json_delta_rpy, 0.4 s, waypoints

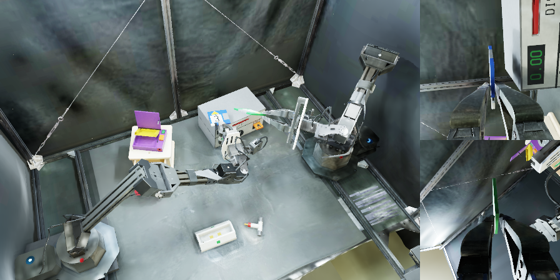R 54 -166 341, 73 68 -9, -49 42 -77, 5. L 210 -95 163, 99 -16 0, 1 4 -100, 5. Camera -480 242 1075, 56 -24 -80, -39 -92 0

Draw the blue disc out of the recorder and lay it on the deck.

{"right": {"position": {"x": 0.0, "y": -0.1, "z": -0.2}, "rotation": {"roll": -0.1, "pitch": 0.0, "yaw": 0.0}, "grip": 0.00}, "left": {"position": {"x": 0.0, "y": 0.0, "z": 7.4}, "rotation": {"roll": -0.8, "pitch": -0.2, "yaw": -0.1}, "grip": 0.00}}
